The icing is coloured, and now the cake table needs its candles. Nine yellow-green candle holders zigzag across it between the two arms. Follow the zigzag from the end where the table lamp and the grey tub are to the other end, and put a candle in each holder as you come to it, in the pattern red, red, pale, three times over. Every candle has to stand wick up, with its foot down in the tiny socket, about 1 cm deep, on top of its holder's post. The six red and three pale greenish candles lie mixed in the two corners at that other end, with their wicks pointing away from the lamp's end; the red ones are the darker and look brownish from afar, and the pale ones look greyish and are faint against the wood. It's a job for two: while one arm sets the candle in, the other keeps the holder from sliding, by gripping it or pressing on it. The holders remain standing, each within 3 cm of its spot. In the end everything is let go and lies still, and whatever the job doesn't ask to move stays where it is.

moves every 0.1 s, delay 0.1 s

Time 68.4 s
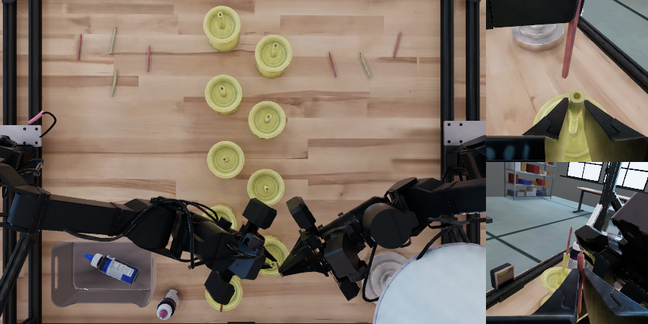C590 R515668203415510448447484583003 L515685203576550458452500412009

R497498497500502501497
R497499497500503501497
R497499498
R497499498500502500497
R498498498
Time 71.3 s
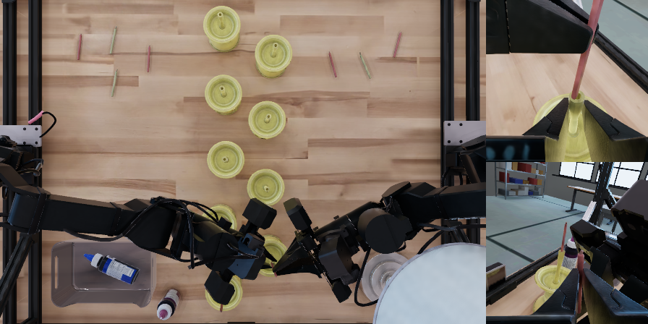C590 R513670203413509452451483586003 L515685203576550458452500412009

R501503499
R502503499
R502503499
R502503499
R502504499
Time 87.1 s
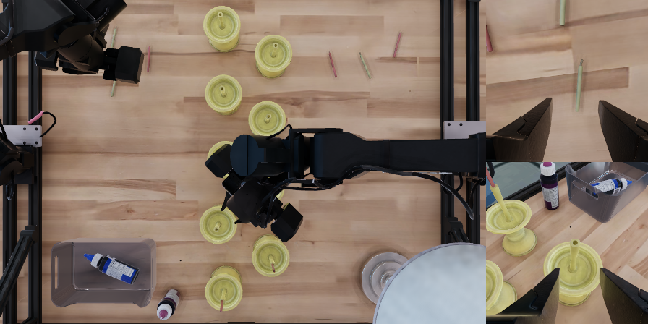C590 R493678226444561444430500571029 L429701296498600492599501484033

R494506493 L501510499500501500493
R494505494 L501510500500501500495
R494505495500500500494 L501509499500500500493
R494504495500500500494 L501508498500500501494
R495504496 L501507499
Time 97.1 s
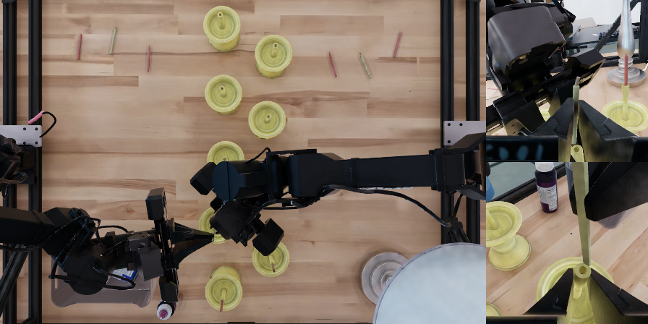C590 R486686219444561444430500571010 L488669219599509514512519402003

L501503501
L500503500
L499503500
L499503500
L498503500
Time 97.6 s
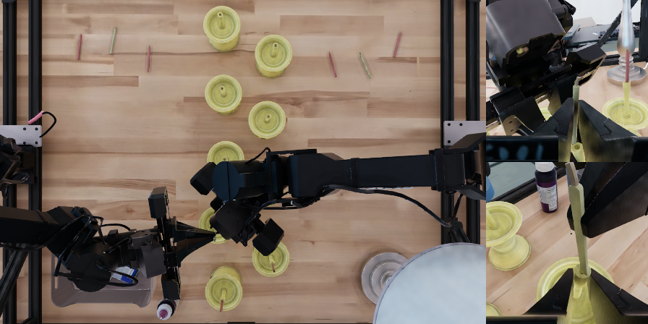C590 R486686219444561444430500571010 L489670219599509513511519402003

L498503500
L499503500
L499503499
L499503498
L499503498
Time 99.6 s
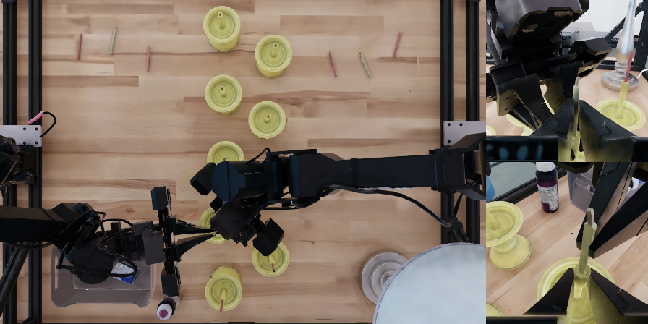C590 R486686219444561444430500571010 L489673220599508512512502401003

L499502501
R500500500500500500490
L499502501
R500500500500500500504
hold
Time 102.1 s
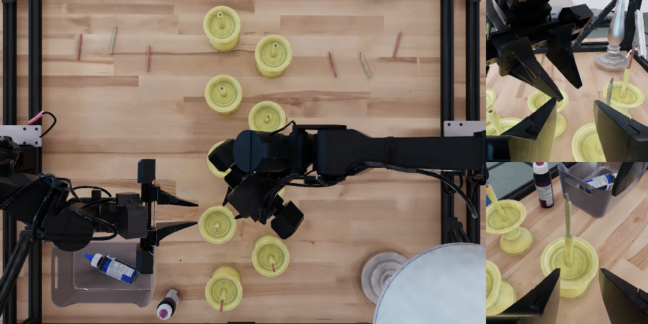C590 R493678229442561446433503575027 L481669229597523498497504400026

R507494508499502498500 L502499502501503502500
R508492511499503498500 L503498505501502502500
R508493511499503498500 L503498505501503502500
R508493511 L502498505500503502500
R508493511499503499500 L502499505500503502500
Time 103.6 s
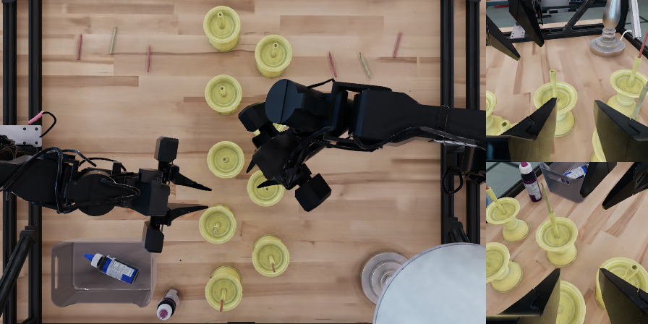C590 R504668244440564452444510582027 L486670235593534487484505401026

R508499511498505498505 L507501504501503502500
R509499512498506497500 L509501503501503502500
R509501512498506497500 L509502503500503503500
R509500513498505497500 L509501503500503503500
R506501508499503498500 L505500502
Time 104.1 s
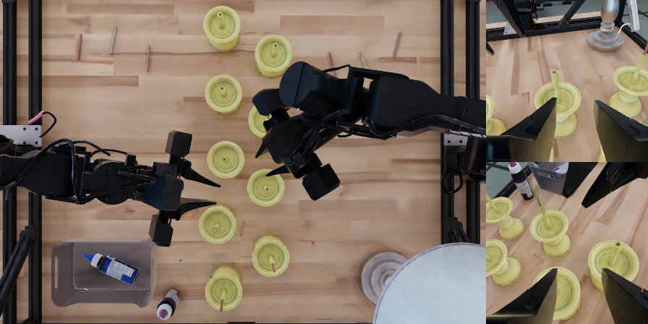C590 R508668250439565455452515587032 L490671237591538483479505402026

R505502507499504497500 L505501502501503501500
R507505508498506497500 L506502502501503502500
R508507511498508496500 L508501503501503502500
R508507511498507496500 L508501503501503502500
R508506511498507496500 L508501504501503502500
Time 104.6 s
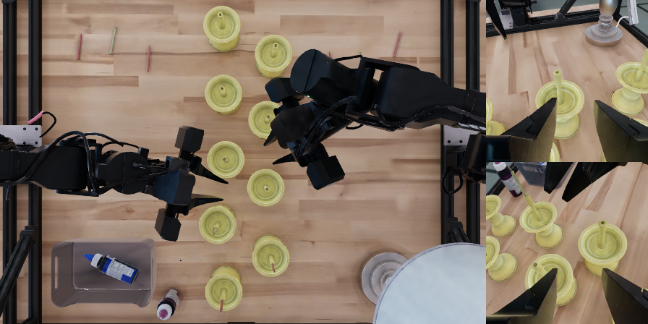C590 R511670255438567459462520590032 L493672238588542479475505403026

R508507511498507496500 L507501503500504503500
R508507511498507496500 L506501503500504503500
R508506511498507496500 L506501503501503503500
R508507511497507496500 L507501503501503502500
R508507511497507496500 L507501502501503502500
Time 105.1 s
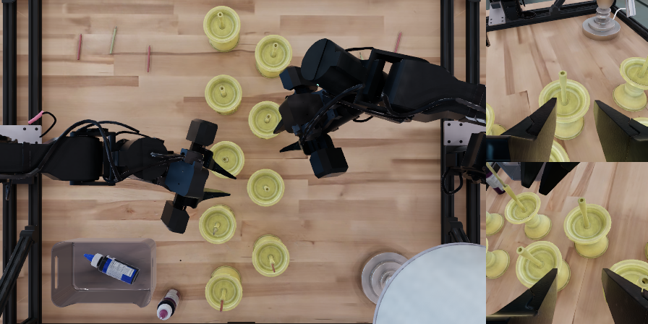C590 R515673260438570464474525593032 L496673240585547475469504405026

R508507510498507496500 L506501502501503502500
R508506511498508496500 L505501503501503503500
R508507511498508496500 L505501502500504503500
R508507511498507496500 L506501502500504503500
R508507511498507496500 L505500502501503502500
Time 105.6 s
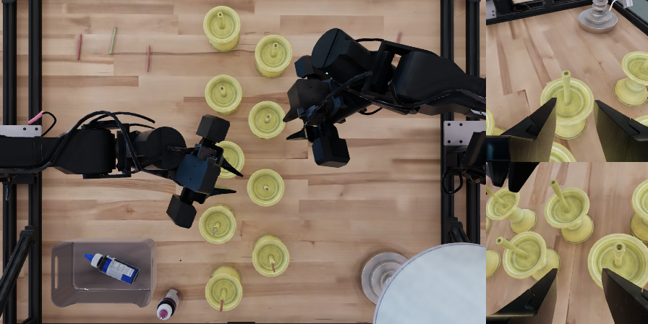C590 R519676266439573470489530595032 L499674241581551470464503407026

R508506511498507496500 L505500502501503502500
R508507511497507496500 L505500502501503502500
R508507511498507496500 L504501501500504503500
R508507511498507496500 L504501502501503503500
R508507511498507496500 L504500502501503502500
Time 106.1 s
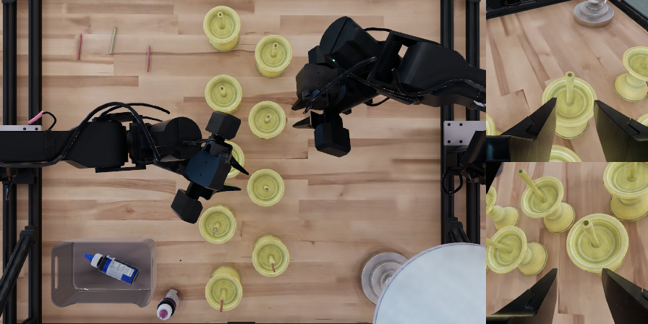C590 R523679271440576475502533594032 L501675242576555466458502409026

R508506510498507496500 L504500501501503502500
R508507511497508496500 L503500501500504503500
R508507511497508496500 L503501501501504503500
R508507511498508496500 L503500502501503502500
R507506509498507496500 L503500501501503502500
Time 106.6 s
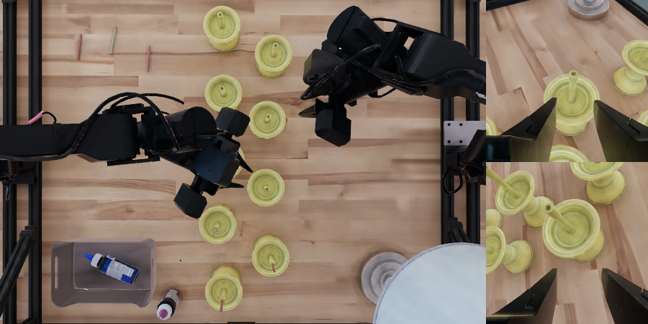C590 R527682277442579479517536592032 L502676243571559463453501412026

R507506510498507496505 L503500501500503502500
R508507511498508496505 L503499501501503502500
R508507511497508495500 L503500501501503502500
R509508511497508495500 L503500501501503502500
R506505508498506497500 L502500501500502502500
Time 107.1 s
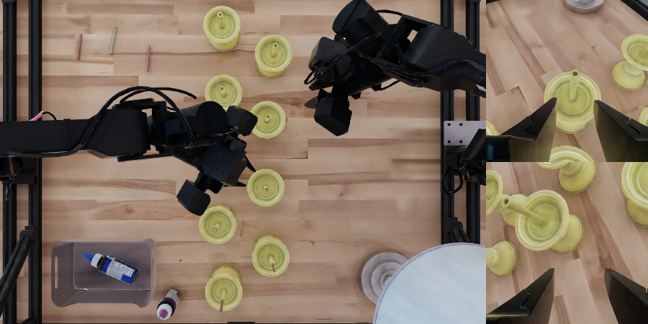C590 R531686282446583484531538587036 L503676243567563460449500414026

R506505508498507496500 L502499501500502501500
R506505509498508495500 L501500500500502501500
R507506511497509495500 L501500500500502501500
R508507510497509496500 L502499500500501501500
R508507510497509495500
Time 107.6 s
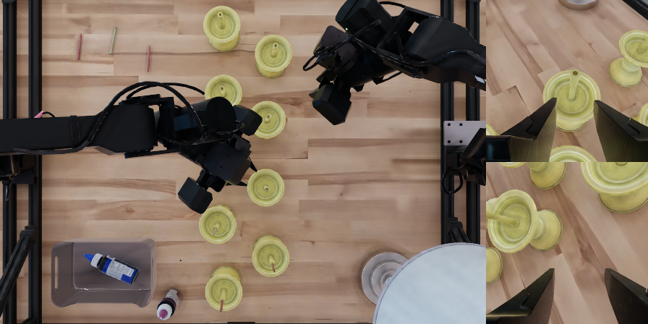C590 R534688286450586487545538581036 L504676244564565458446499416026

R508507511497510494500
R508506512497511494500
R506505509498508496500
R506506508498509495500
R507506509497510494500
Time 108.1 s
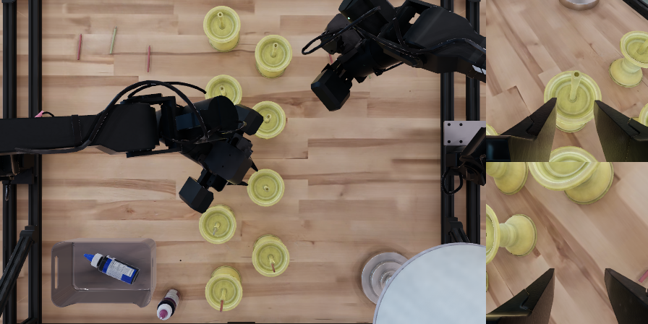C590 R538692291456589491561537570036 L504676244564565458446498416026

R508507511496512494500
R508506511496512494500
R508506510496512493500
R507505509496512493500
R504504506498507496500
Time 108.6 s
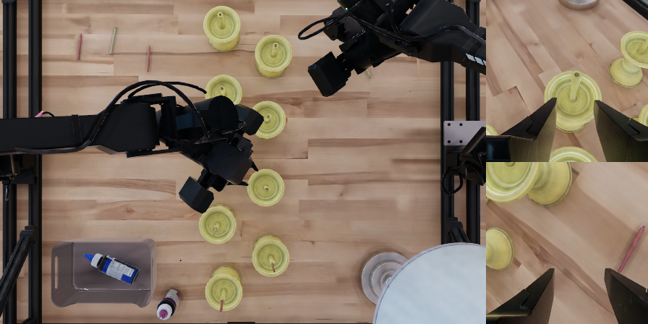C590 R542695296465593493577533554036 L504676244564565458446498416026

R504503505498507496500
R505504505498508495500
R505504506497510495500
R504503505498508496500
R503502505498508496500
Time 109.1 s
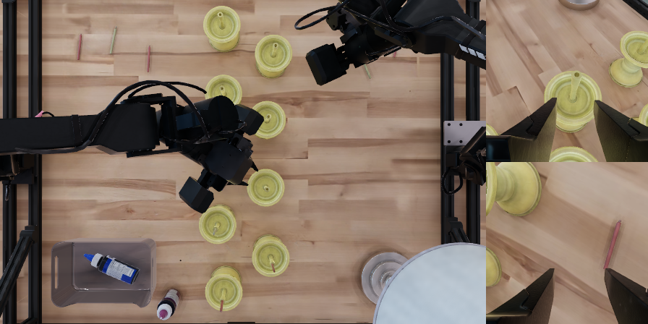C590 R544696299472596495587528541036 L504676244564565458446498416026

R504503505497509495500
R504503504497509495500
R503503504498508495500
R502501503499505497500
R502501502498505497505
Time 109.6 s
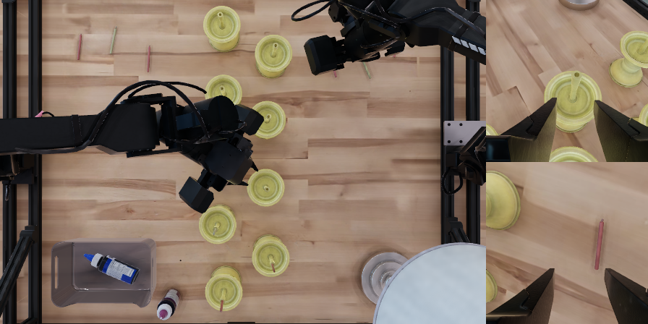C590 R546698301478597495593522528036 L504676244564565458446498416026

R502502502498507497505
R503502503498508496500
R503502504497509495500
R502502503498506497500
R502502502498506497500
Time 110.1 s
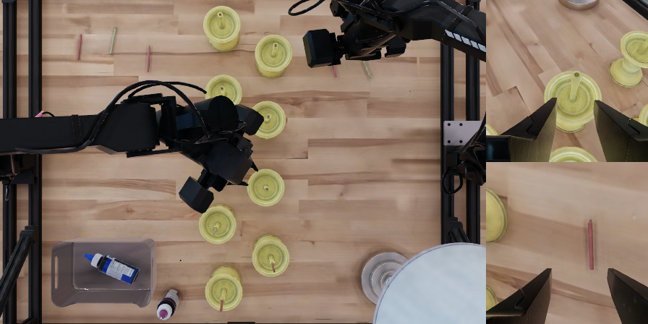C590 R547698302484598493597517516040 L504676244564565458446498416026

R503502502498507496500
R503502503498508495500
R503502503498508496500
R502502503498507496500
R502502503498507496500
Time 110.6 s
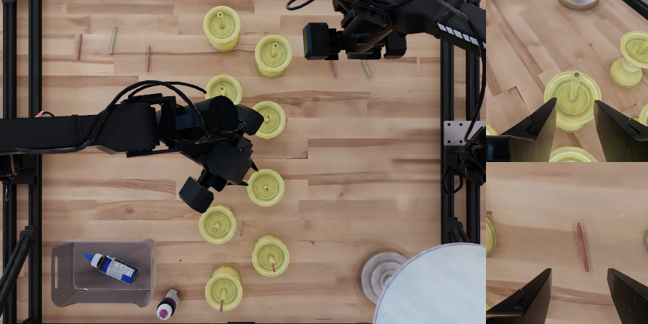C590 R548699304489599492599511504040 L504676244564565458446498416026

R501501502499504498500
R501500501
hold
hold
hold
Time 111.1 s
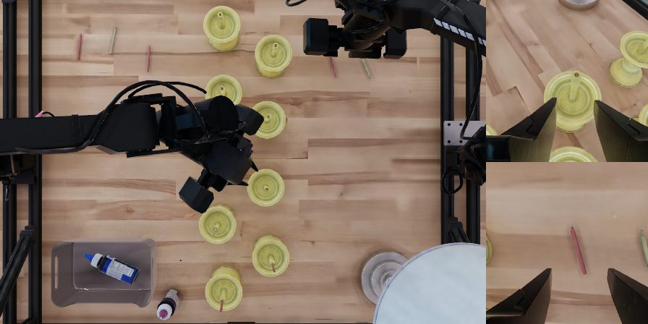C590 R549700304492599491600508498040 L504676244564565458446498416026

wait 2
R499503500500500500494 L502503499
R499505499500500500494 L503504497
R500509499499500500488 L505506495
R500510500499500500492 L507506494
R500511501500500500495 L507506494
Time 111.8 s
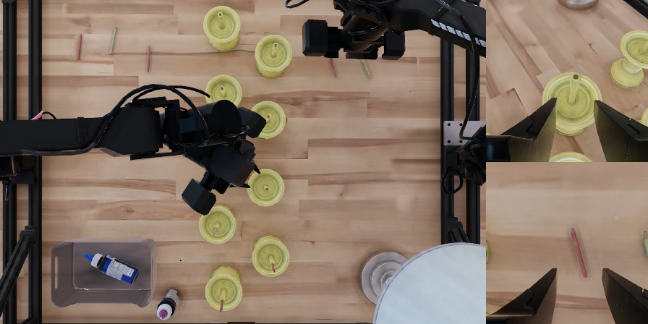C590 R549702304492599491600508498030 L506678242563565458446499416026

R499510500500500500492 L506505495
R500509500500500500492 L506504496
R500508499500500499495 L505505496
R500507499 L505503497
R499506500 L504504498
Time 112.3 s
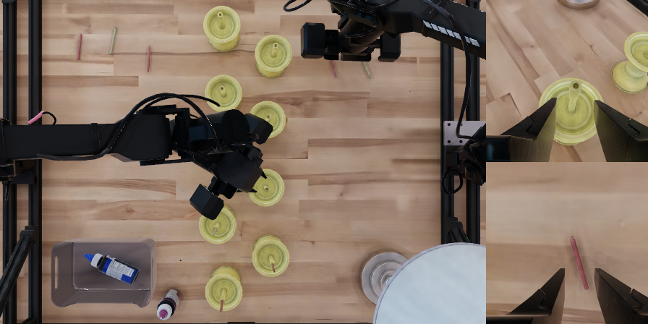C590 R548706304492599491600508499021 L509681240563565458446499416026

R501506501 L504503497
R500505500 L504503497
R500505499 L503503498
R500504500 L503502498
R500504500500500500494 L503502498501500500495
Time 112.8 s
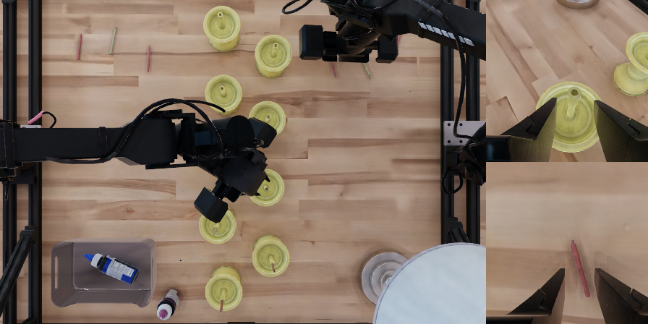C590 R548708304492599491600508499021 L510682239563565458446499416026

R500505500500500500494 L503503499500500500495
R500505499 L503502498
R500505499 L502503498
R500504500 L503503498
R500505500 L503503498
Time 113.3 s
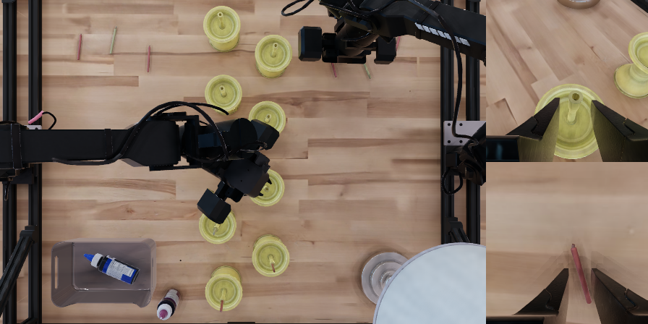C590 R548710304492599491600508499016 L511684238563565458446499416022

R500504500 L503502498
R500503500 L502501498
R500503500 L502501499
R500502500500500500494 L501501499500500500494
R500502499500500500494 L501501500501500500494
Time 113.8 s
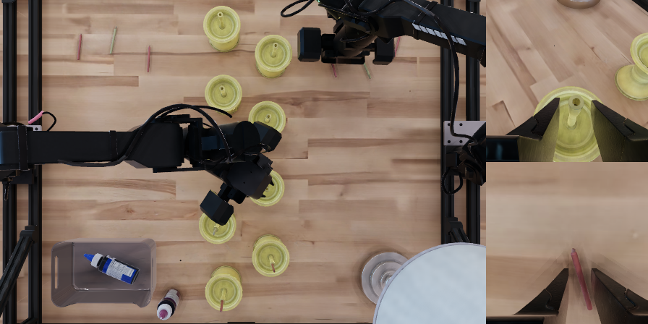C590 R548712304492599491600508499015 L512685237563565458446499416021

R500502499500500500486 L501501500500500501487
R501502499499500500489 L501500500500500500490
hold
hold
hold
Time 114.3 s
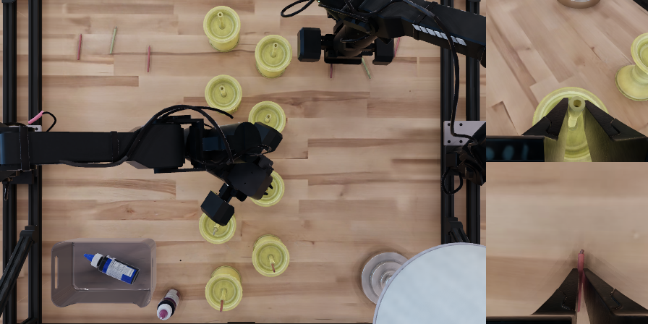C590 R548712304491599491600509499003 L513685237563565458445499416010

hold
R500495499
R500489498501499501497
R499490499
R498490496502498502497
R497489494503497503497
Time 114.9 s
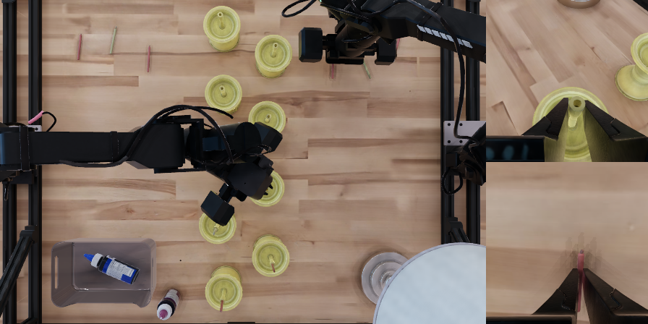C590 R548709303491599491600509500003 L513685237563565458445499416010

R497487493504496504497
R498489494504496503497
R497491493504495504497
R497492490505494505497
R495491489506494506497
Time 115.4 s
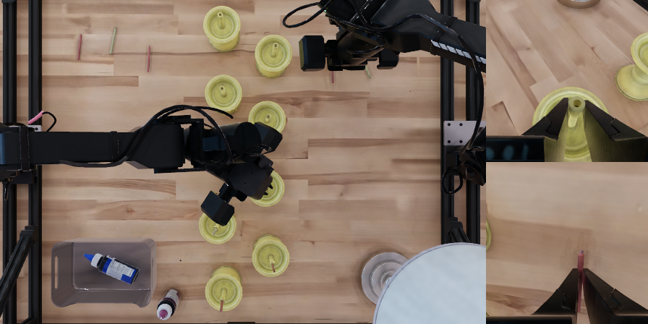C590 R546704300485599497599515508003 L513685237563565458445499416010

R496492489506494506497
R496492489506494506497
R496492489506493506497
R495491489506493506497
R496492489505494505497
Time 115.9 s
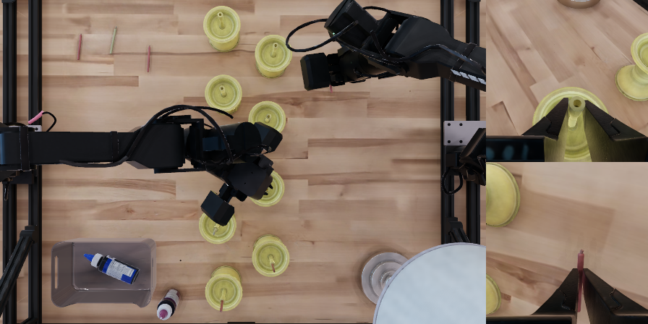C590 R544701294475597504595524520003 L513685237563565458445499416010

R496492489505494505497
R496492489506494506497
R495491489506493506497
R496492489505494506497
R496492489506494506497
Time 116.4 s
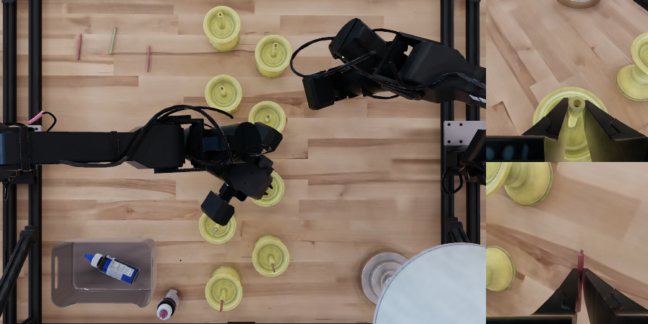C590 R542697289465593509590530533003 L513685237563565458445499416010

R496492488506493506497
R495491488506493506497
R495491489506494506497
R495491489506494506497
R496491489506494506497
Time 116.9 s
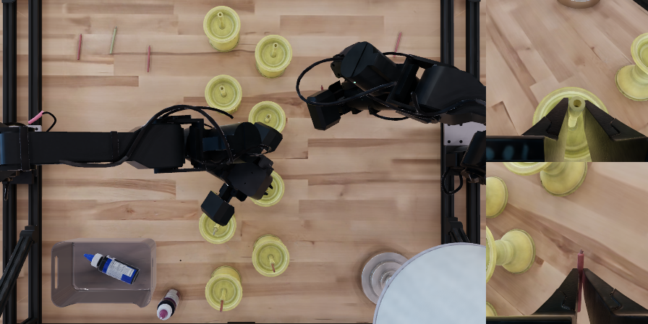C590 R539693283455588514582534546003 L513685237563565458445499416010

R496491488506493506497
R496492489505494506497
R495492489505494506497
R495492489506494506497
R495491488506493506497
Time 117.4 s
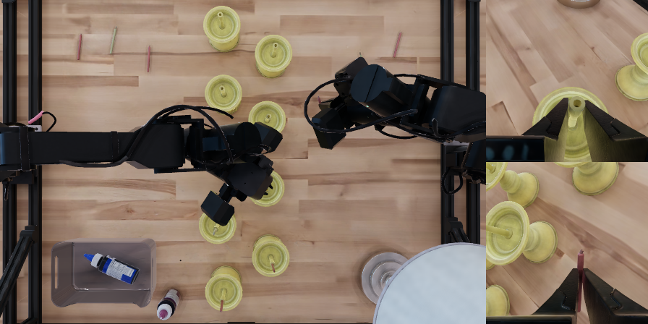C590 R537690277445582516573537558003 L513685237563565458445499416010

R496492489506493505497
R496492489506494505497
R496492488506494506497
R496491487505493507497
R496492488505493506497
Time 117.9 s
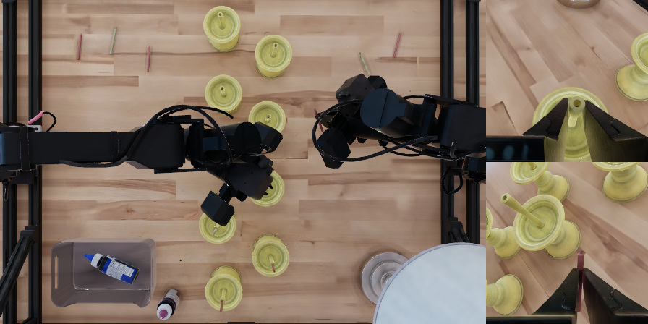C590 R535686271436575517562537569003 L513685237563565458445499416010

R496492489506494505497
R496492488506494506497
R496491488506494506497
R496491489505494506497
R496492489505494506497
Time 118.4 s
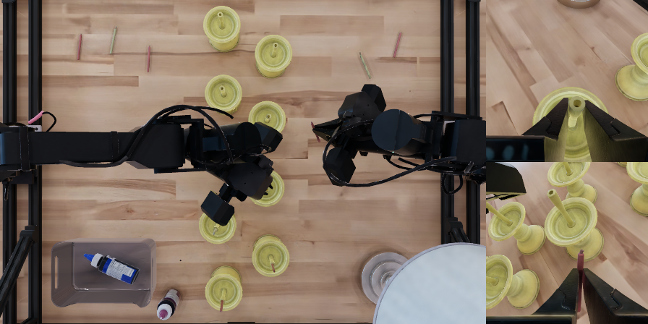C590 R533682265427566516550536579003 L513685237563565458445499416010

R495491489506494506497
R495491487506493506497
R496491489506494506497
R496492489506494505497
R496491488506494506497
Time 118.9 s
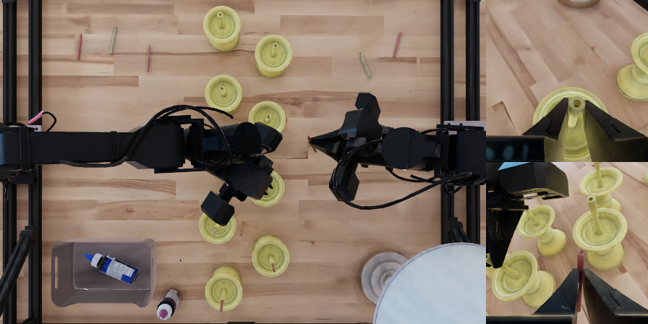C590 R530679260419557513537532587003 L513685237563565458445499416010

R496492487506493506497
R496492489505494506497
R496491489505494506497
R496491488506493506497
R496491487506493506497
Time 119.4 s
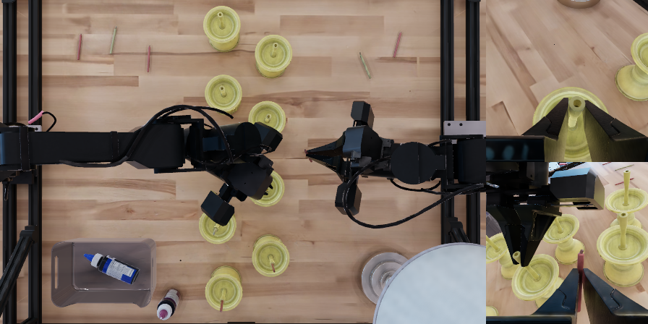C590 R528675254413548509524526593003 L513685237563565458445499416010

R496492489505494506497
R497492490505494506497
R496492489507493506497
R496492487507492506497
R497493490505494505497
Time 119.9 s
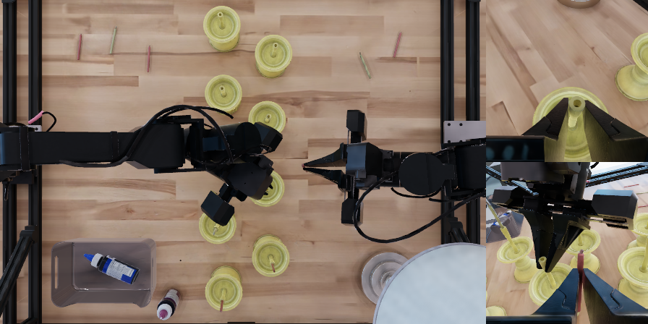C590 R526671248408538503510518598003 L513685237563565458445499416010

R497494491505494506497
R496493489507492507497
R495492488508491508497
R493493488509490509497
R491494490509490509497
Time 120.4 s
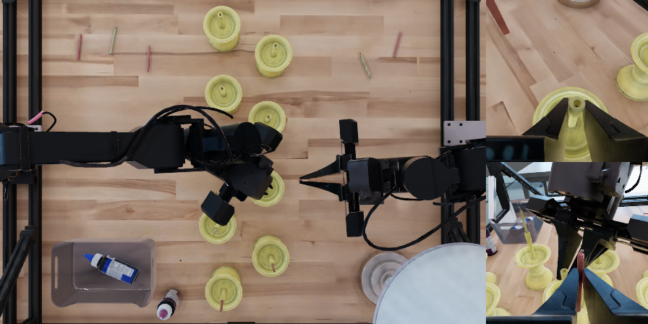C590 R523668242404528494496507600003 L513685237563565458445499416010

R494497493506492507497
R493498496506493506497
R492500496506492507497
R491499496507492508497
R495499498504495505497
